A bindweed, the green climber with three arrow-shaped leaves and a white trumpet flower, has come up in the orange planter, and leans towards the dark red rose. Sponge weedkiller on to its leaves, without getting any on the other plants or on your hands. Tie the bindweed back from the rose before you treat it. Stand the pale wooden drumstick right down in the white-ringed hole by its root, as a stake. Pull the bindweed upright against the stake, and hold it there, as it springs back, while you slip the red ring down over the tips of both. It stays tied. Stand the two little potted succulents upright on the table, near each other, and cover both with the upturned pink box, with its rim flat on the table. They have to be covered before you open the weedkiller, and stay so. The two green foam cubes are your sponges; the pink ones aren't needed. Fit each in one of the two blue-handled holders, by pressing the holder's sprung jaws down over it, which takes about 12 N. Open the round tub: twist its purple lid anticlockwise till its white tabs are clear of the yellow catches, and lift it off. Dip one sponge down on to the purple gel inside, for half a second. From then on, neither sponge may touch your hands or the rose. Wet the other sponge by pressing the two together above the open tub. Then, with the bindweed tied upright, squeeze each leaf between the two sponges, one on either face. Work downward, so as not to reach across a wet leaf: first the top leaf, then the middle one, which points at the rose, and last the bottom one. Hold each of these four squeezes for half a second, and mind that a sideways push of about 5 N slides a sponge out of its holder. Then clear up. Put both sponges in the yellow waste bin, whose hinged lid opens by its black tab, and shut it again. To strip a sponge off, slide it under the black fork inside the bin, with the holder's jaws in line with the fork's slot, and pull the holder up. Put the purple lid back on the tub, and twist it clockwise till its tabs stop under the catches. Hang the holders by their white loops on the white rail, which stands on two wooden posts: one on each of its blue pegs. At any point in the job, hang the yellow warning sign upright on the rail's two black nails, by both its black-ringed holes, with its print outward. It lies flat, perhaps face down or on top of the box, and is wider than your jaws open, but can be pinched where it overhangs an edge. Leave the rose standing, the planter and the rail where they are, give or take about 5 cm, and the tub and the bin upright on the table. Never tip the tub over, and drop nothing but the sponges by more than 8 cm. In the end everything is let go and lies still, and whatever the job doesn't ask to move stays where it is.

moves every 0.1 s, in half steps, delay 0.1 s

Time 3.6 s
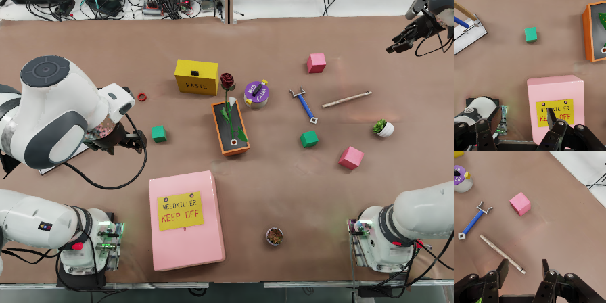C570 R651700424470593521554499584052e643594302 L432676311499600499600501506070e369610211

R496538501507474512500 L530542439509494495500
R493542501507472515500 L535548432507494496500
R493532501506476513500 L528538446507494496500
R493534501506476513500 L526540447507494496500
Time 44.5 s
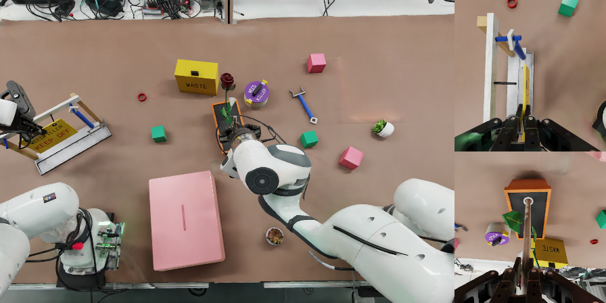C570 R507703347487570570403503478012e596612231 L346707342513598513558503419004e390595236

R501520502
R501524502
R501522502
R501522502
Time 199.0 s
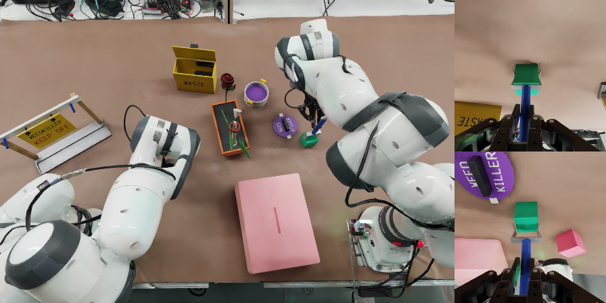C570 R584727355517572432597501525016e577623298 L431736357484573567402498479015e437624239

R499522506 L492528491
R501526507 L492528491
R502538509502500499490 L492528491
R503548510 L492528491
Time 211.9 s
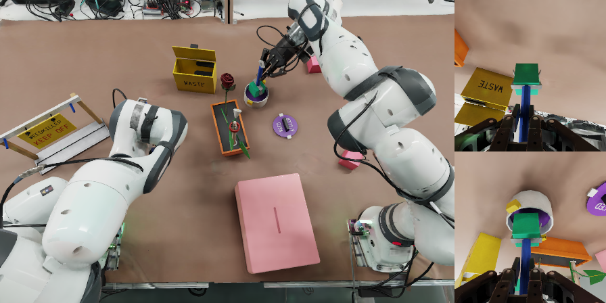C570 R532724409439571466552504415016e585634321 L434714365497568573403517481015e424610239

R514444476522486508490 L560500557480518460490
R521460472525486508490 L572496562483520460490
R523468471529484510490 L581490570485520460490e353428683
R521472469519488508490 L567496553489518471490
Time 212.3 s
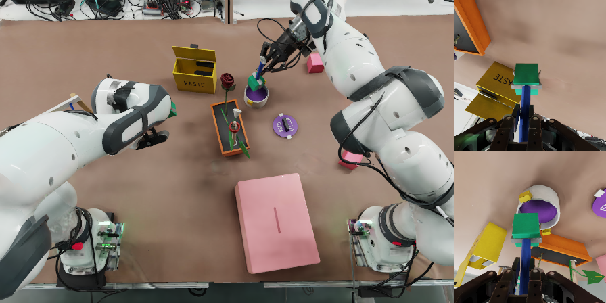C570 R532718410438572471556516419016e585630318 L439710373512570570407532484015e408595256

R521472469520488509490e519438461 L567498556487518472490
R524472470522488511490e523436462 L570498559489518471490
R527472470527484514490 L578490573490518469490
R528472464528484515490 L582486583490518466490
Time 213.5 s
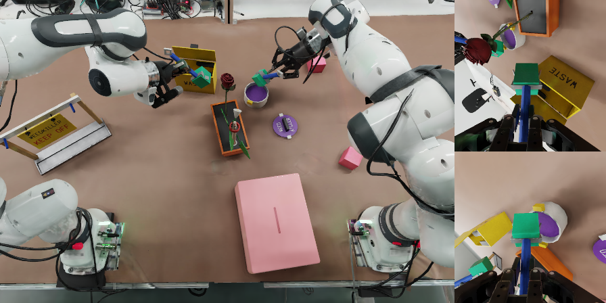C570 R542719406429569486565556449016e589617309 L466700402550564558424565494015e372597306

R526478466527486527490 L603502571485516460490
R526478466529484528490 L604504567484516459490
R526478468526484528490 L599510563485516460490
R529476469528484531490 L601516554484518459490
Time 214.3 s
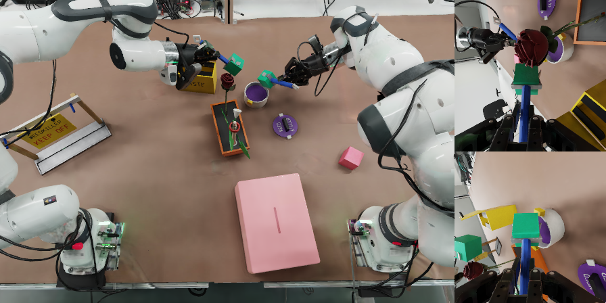C570 R552723402419557492558579479016e594615311 L493697412575551542446584493015e368622334

R514468470524484535490 L583528504491508471490e491632567
R517472470525482539490 L556522508494504477490
R520478471526480541490 L528516521495500481490
R521482472530478545490 L509510526497498487490
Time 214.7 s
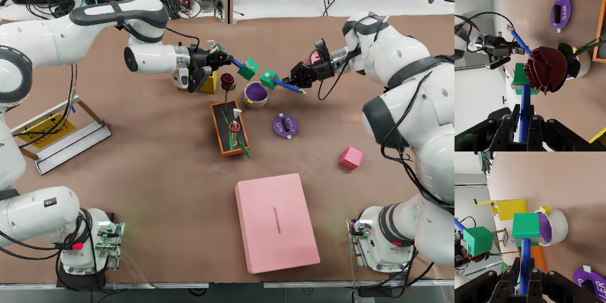C570 R556723400412546491547588494016e597616316 L505700410581546536454588492015e369633341

R525492477531476547490 L500504528500496490490
R522498482531476547490 L501502523498496491490
R517500486530476545490 L502504519498498491490
R508498494530474545490 L501506517498498491490
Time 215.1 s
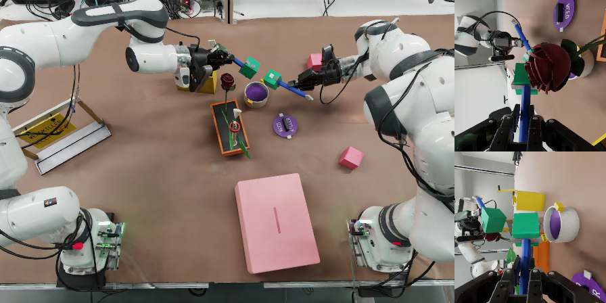C570 R561723396405528487526596513016e601620324 L505700411582545536455589492015e369636342

R502496496528472547490 L500508516498498491490
R494490499527472548490 L500508516499498493490
R490488500527472548490e536586569 L500508516499498493490
R485486504519478539490 L500508516498498491490
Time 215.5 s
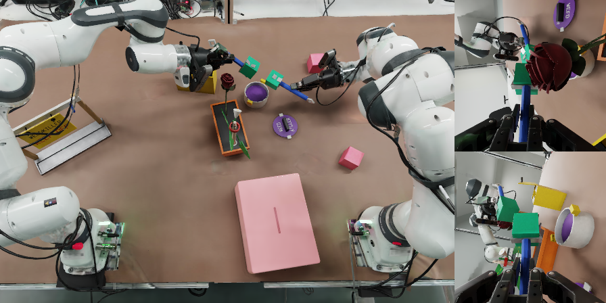C570 R562724396403509479503596529016e605631333 L505700411582544536455589492015e369636342

R482480507514482530490 L500508516498498491490
R479474507509486521490 L500508516498498491490
R478470505507488518490 L500508516498498491490
R477468503507490515490 L500508516498498491490
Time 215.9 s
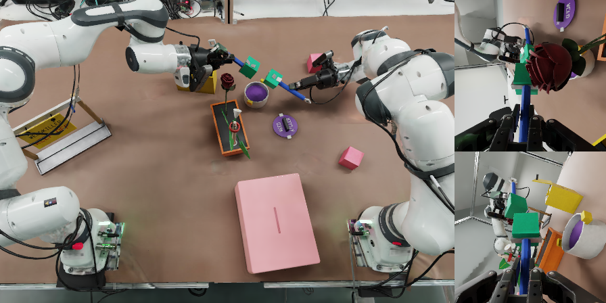C570 R560725397404498473489593535016e608639339 L505700411582544536456589492015e369636342

R480470504506490516490 L499510514498498494490
R488474502503492513490 L498516510498498494490
R494478499502494512490 L499522506e486532511
R500480497501496507490 L500520500
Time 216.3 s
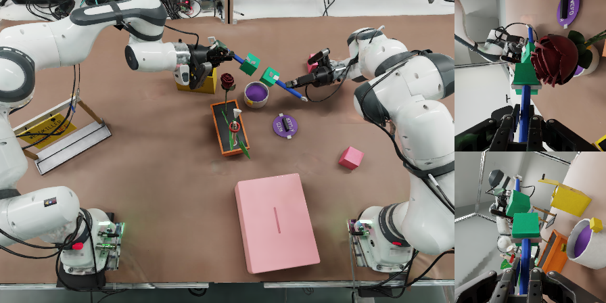C570 R557723398405496470484591537016e608641340 L505698413583542537457590492015e368637342

R502480496501496507490 L502520499
R502478496501496507490 L502518499
R502478496501496507490 L502518499
R501478494501496507490 L502518499
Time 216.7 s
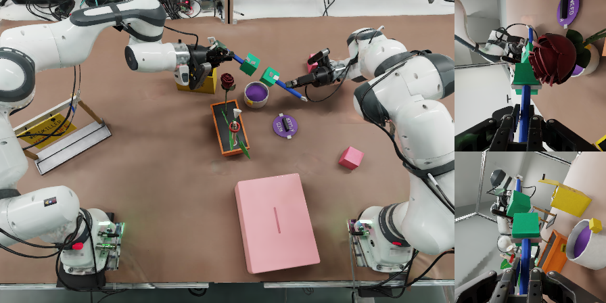C570 R557723398405495470484591538016e608641340 L505699413583542536458590493015e368639343

R499478496501496507490 L502516499
R500482497499496506490 L500514497
R500486497 L500512497
R500486497 L500512497
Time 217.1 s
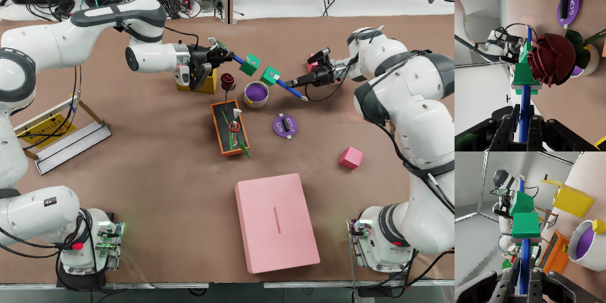C570 R557722398405494469482591538016e608641340 L505699413583542536458590492015e367639343

R499488496 L500512497
R499488496 L500514497
R499488496 L499514498
R499488496 L499514498
R500488497 L500514497
R500490497 L500514497
R502494499 L500514497
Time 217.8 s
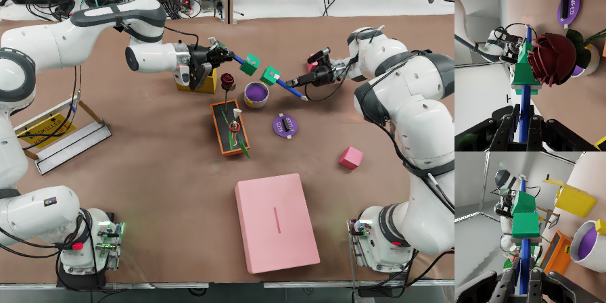C570 R557721398405493469481591538016e608641340 L505699414583542537458591492015e367640343

R502496499 L500514497
L500514497
L500512497
L500510497
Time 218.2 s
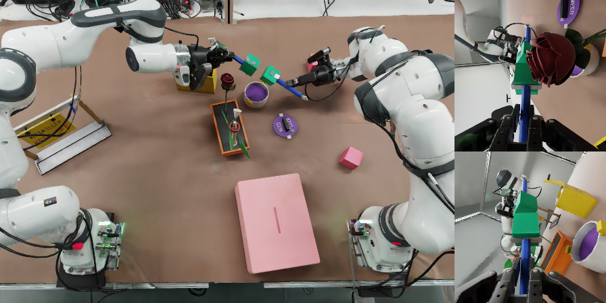C570 R557721398405492469480591538016e608641340 L505700414583542537458591491015e367640343

L500504497
hold
hold
hold
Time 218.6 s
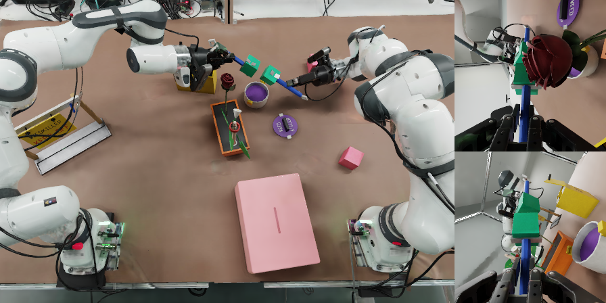C570 R557721398405492468480590538016e608641341 L505701413583542536459591491015e367641344

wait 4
R491498502 L505504493
R485494504 L512506490
R484494506 L514506489
R482494507 L517510483
R482494510 L519512482
R483494511 L519512482
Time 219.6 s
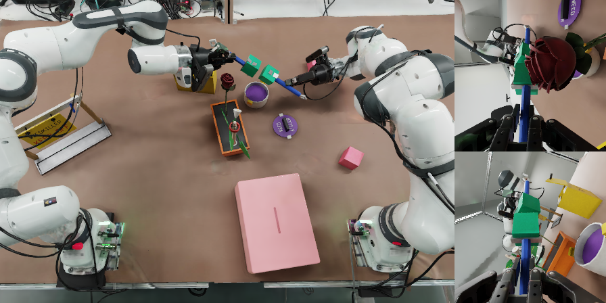C570 R555720398406491467479590537016e608641341 L507701413583542537459591491015e367641344

R482494512 L522512482
R480494514 L522512482
R483496511 L519512485
R486498511 L513510487
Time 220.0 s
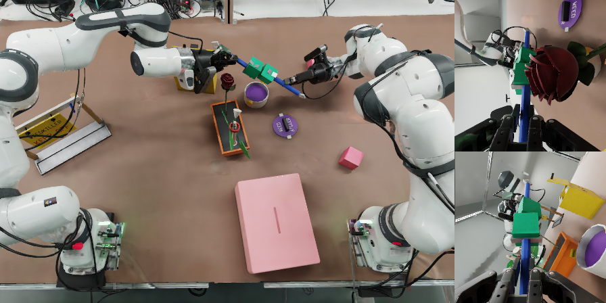C570 R554719398406491466478590537016e608641340 L509702411583542537459591490015e368642344

R488500510 L508508491
R489500512500506497490 L505508493
R489500512500506497490 L505506493
R489500512500506497490 L505506493
R489500512500506497490 L505506493
R489500512500506497490 L505506493
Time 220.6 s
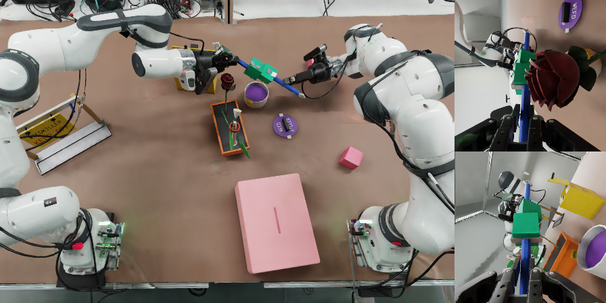C570 R554719398406491466478590537016e608641340 L509702411583542537459591490015e368642344

R489500509 L505506493
R491498505 L505506493
R494498502 L506506492
R494496502 L506504492
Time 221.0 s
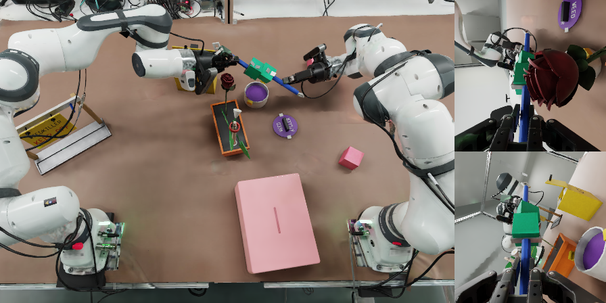C570 R553719399406492467480591537016e608641340 L509702411583542537459591491015e368642344

R494496502 L506504492
R494494502 L506504492
R494494502 L506502492
R496494501 L506502492
R496494501 L506502492
R496494501 L506502492
R494494499 L506502492
R494494499 L506502492
R496494501 L506502492
R494494499 L506502492
R508500494 L491496502
R521508488 L477490513
R545516473499500498490 L456474519497498500490
R567522458497496497490 L432458525494496499490
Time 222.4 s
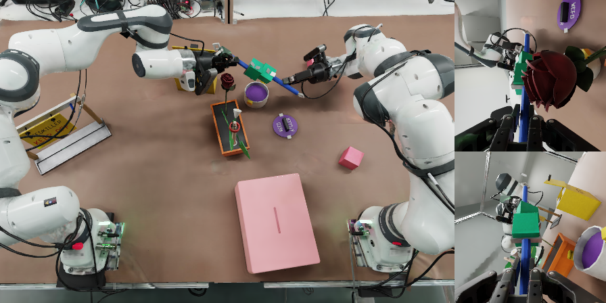C570 R554720399406492468480591537016e608641340 L509702410583542537459591491015e368642344

R565512434492488491490 L435436509483486498490
R552498413489480486490 L445418491475480498490
R534486407487478485490 L459412472470476501490
R512470399486476483490 L465416451470476504490
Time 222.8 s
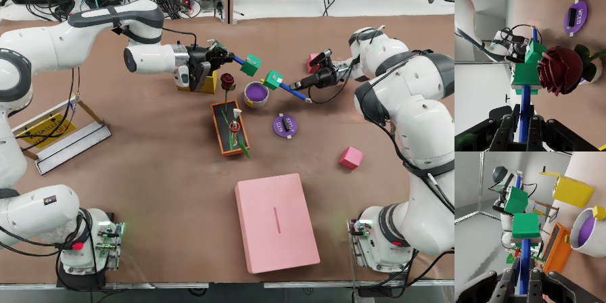C570 R561723393407495465484594531016e608640340 L505696410585540535464592483015e365639342

R499456392485476481490 L463424442468474505490
R494448389483476480490e486414449 L456430443468472505490
R491442388483476480490e490408441 L444440442467472504490
R489442390483480480490 L436450444467470504490
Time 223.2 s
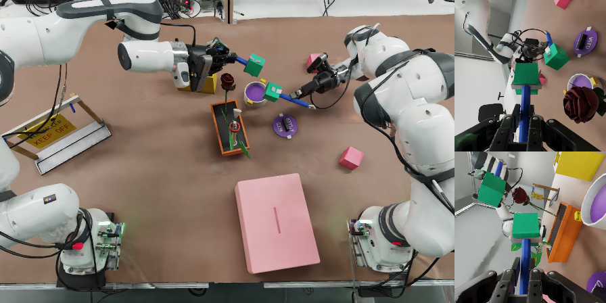C570 R559719381411500454489597522016e604634335 L507685399584543534468588466015e365625335

R489442392485482479490 L434456443466470502490
R485446393487482477490 L432464440464470501490
R482446393489480478490 L431470435464472501490
R480448394489480478490 L431476435464472501490
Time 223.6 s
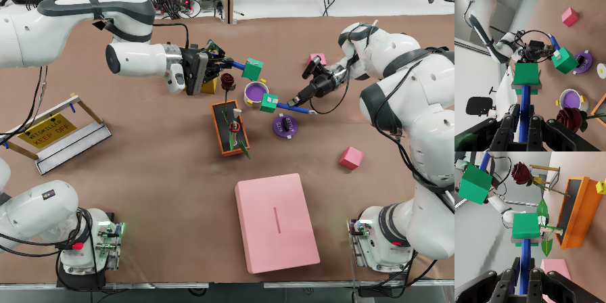C570 R555712368416505445497599514016e602624327 L503677388582546533474582450015e362614326

R477450397489480478490 L428484432463472499490
R475452401489480478490 L428494432463472499490
R477452403489480478490 L430500431463472499490
R490464425494486484490e523442450 L442510457471476503490
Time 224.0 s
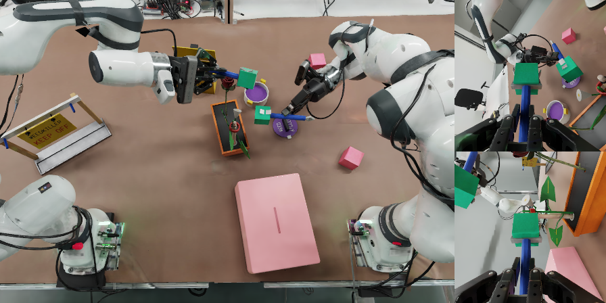C570 R548706355423509437506600508016e600616318 L498672374583548530481574435015e356606316

R488466429494486484490e526448453 L443520459471476503490
R485468432495484481490 L444528458470476501490
R476466424492482478490 L444528445466476500490
R481472433495482481490 L450526461470478499490
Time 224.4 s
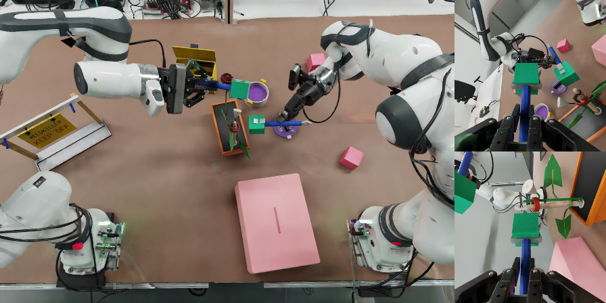C570 R543702347428513432514599504016e601610312 L492672363582550528486565426015e349603309

R473480439497484484490 L450530458469478497490
R471488446497484487490 L449534457466478494490
R468494451496484485490 L447534445464478491490
R477496462498486488490 L454524457468480490490
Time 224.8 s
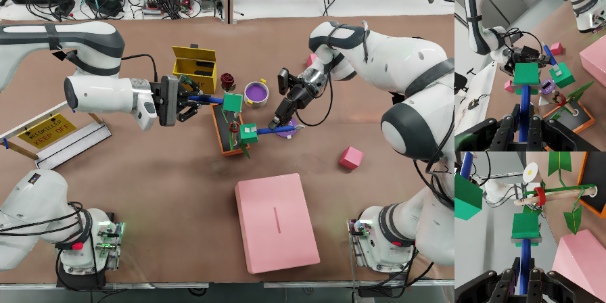C570 R535700339434516427521598502016e600608307 L486676353581553527490557418015e344603303

R490496475501490492490 L452528454467480488490
R504494489503494495490 L451532453466482487490
R513494497503496497490 L449542444462482485490
R517492499 L456536456467484488490
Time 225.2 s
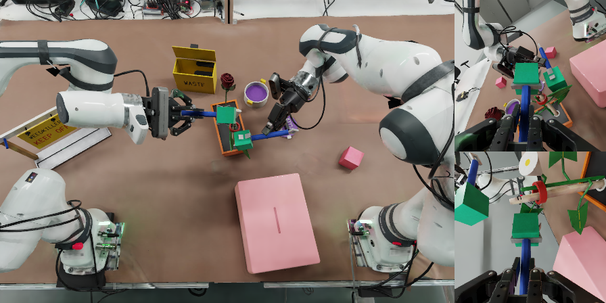C570 R531700336437517424525597502016e599608306 L481680343581553524496546411015e334608303

R516492497 L456546459466484487490e425570510
R516492497 L457556460464484488490
R516492497 L454568457461484488490
R516492497 L464558465467486491490
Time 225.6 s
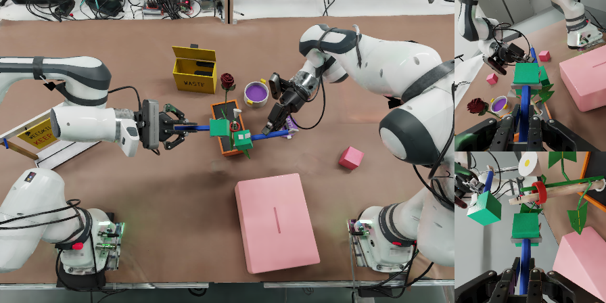C570 R531700336437518424525597502016e599607306 L476687334583552520501535406015e324617304

R516492497 L469566471465488490490
R516492497 L475570479464488491490
R514492499 L476576484464488491490
R510494500 L484572484465490492490
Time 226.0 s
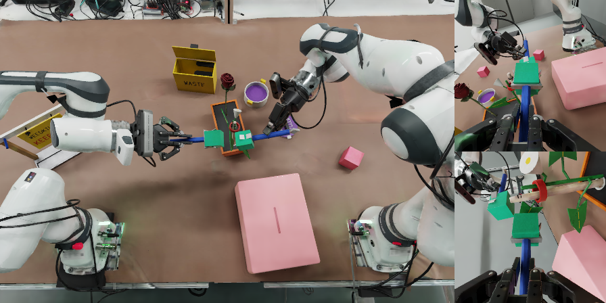C570 R532700336438518424525597503016e600607306 L472696329585551516504523403015e317628307

R506498498 L491554489471492493490
R502502496 L502544496475492495490
R499504496 L508540501479492497490
R499506496 L511540507480492498490
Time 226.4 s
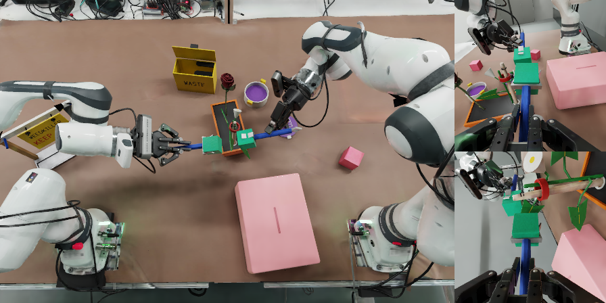C570 R534698336438519424525597504016e601606306 L471702326586549512506513401015e313638311

R499506496 L510538510482494500490e516524536
R499506496 L511536514482494500490e518516534
R499506496 L510536518483494501490
R499506496 L508536516483494501490
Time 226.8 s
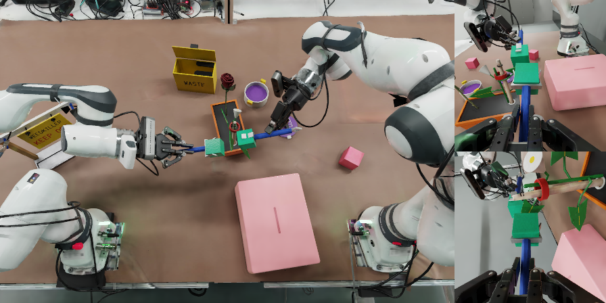C570 R534698336438519424525597504016e601606306 L473705325587548510506509401015e314643315

R499506496 L506536516483494501490
R497504497 L503530516484494500490
R497504497 L500524516487494500490
R496502498 L497520515489494499490
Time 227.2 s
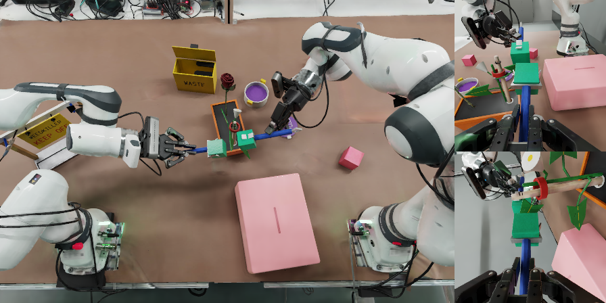C570 R534699336438519423526597503016e601606306 L474708326587549508506506400015e315644318

L496518514490494500490
L496518514490492500490
L496518514488492502490
L494520515488492502490e505496503
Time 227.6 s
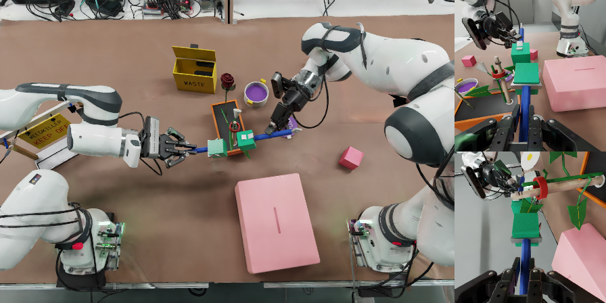C570 R534699335439519423526597503016e601606306 L474708326587548508506505400015e315646318

L493520514490494503490
L493520514490494503490
L493520514490494503490
L493520514490494503490
